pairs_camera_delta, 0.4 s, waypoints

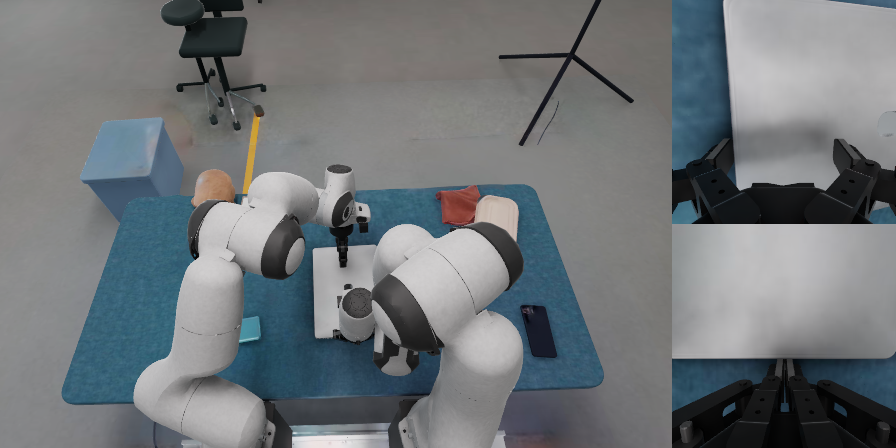R 54 328 1155, 2 49 87, 100 -5 1, 1. L 20 102 1316, 3 77 63, 5 63 -77, 85. Camera 1164, -2 -57 -82

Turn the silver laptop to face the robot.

R: position x=+0 y=-8 z=+3 rotation rx=-0.1 ry=+0.1 rz=+0.0 grip=-1 | L: position x=+1 y=+7 z=-5 rotation rx=+0.1 ry=-0.1 rz=-0.1 grip=+1
